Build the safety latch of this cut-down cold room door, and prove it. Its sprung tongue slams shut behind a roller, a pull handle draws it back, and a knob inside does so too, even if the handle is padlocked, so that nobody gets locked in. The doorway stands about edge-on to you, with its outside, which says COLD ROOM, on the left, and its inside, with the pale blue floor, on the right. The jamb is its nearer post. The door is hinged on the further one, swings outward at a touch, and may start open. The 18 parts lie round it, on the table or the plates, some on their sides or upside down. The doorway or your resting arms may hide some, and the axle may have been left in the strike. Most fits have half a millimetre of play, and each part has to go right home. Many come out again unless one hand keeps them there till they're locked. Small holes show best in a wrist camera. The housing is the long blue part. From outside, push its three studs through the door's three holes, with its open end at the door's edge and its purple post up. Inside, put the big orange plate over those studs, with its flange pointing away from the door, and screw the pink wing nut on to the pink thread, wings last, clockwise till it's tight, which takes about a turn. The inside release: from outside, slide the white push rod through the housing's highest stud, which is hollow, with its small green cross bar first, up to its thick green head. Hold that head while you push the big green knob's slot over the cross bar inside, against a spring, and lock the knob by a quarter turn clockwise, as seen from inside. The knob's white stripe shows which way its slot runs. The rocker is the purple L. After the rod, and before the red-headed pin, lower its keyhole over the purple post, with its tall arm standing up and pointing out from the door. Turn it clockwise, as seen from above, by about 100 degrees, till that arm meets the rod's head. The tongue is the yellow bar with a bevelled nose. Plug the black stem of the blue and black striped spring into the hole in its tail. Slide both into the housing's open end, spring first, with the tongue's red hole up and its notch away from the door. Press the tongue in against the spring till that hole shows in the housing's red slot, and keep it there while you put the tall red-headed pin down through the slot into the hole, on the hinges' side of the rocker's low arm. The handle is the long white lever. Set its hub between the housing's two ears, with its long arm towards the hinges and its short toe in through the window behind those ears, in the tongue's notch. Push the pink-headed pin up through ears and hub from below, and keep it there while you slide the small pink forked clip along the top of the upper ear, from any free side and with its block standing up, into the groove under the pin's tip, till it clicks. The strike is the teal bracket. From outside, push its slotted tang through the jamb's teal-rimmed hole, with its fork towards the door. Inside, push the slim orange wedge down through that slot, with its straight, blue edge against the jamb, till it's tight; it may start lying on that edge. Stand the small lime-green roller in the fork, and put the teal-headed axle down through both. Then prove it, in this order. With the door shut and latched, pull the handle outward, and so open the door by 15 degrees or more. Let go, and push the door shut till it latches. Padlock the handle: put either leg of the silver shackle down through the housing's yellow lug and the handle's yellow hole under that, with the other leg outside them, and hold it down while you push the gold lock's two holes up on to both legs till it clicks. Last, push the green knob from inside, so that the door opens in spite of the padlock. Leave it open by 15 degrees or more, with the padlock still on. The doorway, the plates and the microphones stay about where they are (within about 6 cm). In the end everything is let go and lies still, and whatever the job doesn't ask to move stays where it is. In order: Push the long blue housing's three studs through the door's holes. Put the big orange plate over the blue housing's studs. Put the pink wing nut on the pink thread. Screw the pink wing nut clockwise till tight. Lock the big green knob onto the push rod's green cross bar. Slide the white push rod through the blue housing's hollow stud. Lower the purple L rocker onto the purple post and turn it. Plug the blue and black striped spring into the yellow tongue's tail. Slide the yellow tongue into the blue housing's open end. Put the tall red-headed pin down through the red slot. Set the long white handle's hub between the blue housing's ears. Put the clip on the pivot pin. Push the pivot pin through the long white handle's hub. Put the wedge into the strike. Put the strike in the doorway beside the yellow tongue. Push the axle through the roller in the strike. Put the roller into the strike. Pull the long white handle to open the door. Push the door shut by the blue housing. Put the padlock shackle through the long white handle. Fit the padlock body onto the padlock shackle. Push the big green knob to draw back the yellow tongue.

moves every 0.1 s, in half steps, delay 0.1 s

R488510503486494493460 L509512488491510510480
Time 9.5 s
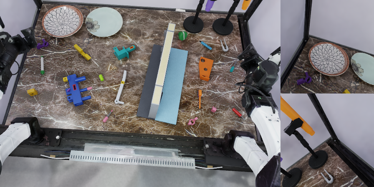C567 R623673369539519590579544457093 L397663379495534594596476514094

R476520505471486485460 L517524477481520521480
R468524508461480478460 L522534467473528529487
R463516512457476474465 L526534463472536533500
R463508512457474472471 L528524461474540535500
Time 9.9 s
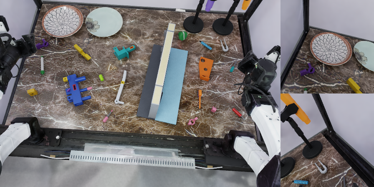C567 R621678369536529588583534455040 L398669376498543590598484510074

R462510510455472472488 L530520460476542535500
R464514506455472472500 L528520461476542533500
R464516506455470472500 L528524461476544531500
R466514504457470472500 L528524461477546529500
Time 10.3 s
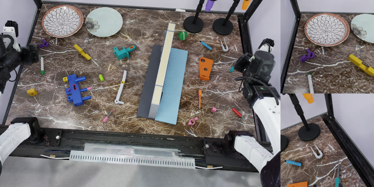C567 R616681370530545584591514460020 L402675370506556583600498494074

R466512504459470472500 L530522460477546527500
R468510504461470474500 L528522459479548527500
R468508506461468474500 L528522461481548525500
R470508505461468476500 L530526460481550523500
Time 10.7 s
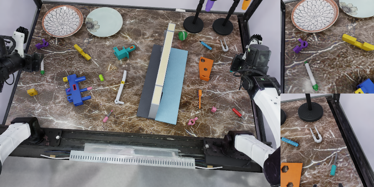C567 R612685371526559577596495471020 L405679365513567573596509475074

R468508506461466476500 L530526458481552521500
R468510504463466476500 L532524458481554517500
R466510502461464478500 L534524458483556515500
R466510502461464478500 L534524458483556513500
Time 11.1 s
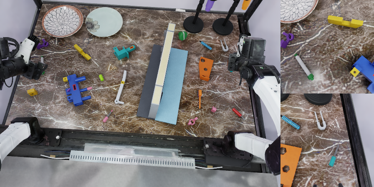C567 R608688372522571567597481488020 L408686359520576562587514453074

R466510504461462478500 L534526456485556511500
R466510502461462480500 L534524454484558507500
R466512500461460480500 L536524454486560505500
R466512498461460482500 L538528452486560501500
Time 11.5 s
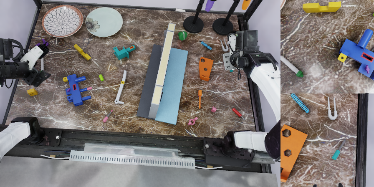C567 R603692373519581555595471509020 L411691353528583548573514433074

R466512498461460482500 L538530450486560499500
R466512498461460482500 L537532448486560495500
R466512498461458484500 L539538444486560493500
R468512496461458484500 L539544440486560491500
